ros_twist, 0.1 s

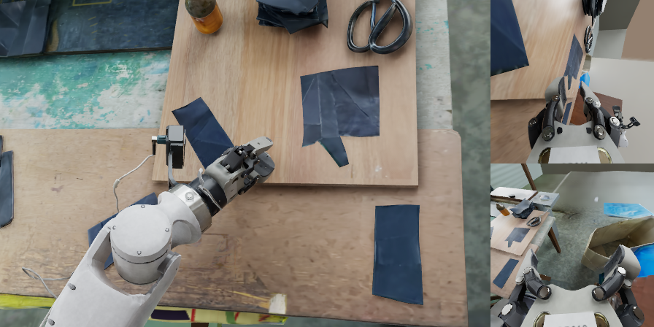R 453 -354 283, 93 23 -28, 24 -97 -1, 126. L 502 199 64, 74 -53 -40, 28 -30 91, 26. Camera 165 5 885, 34 24 -91, 8 -97 -23

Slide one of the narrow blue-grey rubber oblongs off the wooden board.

right_twist: {linear: {x: 0.000, y: 0.000, z: 0.000}, angular: {x: 0.00, y: 0.00, z: 0.00}}
right_gripper: {position: 0.126}
left_twist: {linear: {x: 0.001, y: 0.003, z: -0.005}, angular: {x: 1.36, y: -0.94, z: -0.68}}
left_gripper: {position: 0.045}
